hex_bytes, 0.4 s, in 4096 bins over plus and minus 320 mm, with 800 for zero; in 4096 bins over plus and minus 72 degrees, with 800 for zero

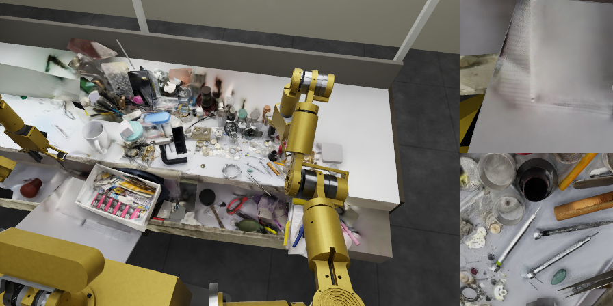R 171 1017 615, -1 100 5, 35 5 -94, 91. L -633 1032 555, 0 100 1, 97 0 -22, 91. Camera 1099, 0 87 50, 100 0 0

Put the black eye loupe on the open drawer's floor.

7FB7F685780380F80893B800800800800800800000
